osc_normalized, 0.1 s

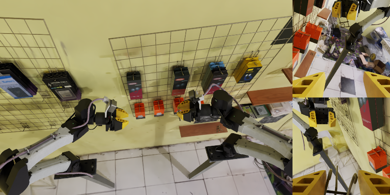R 159 -145 429, 19 96 -19, 91 -25 -32, 37. L 149 106 423, -4 -98 -17, -91 -3 42, 45. Camera -192 29 1144, 52 -3 -85, -10 -99 -2

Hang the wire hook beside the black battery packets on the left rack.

[-0.028, 0.113, 0.016, 0.046, -0.013, 0.059, 1.00, -0.016, -0.105, -0.002, -0.005, 0.008, -0.013, 0.03]
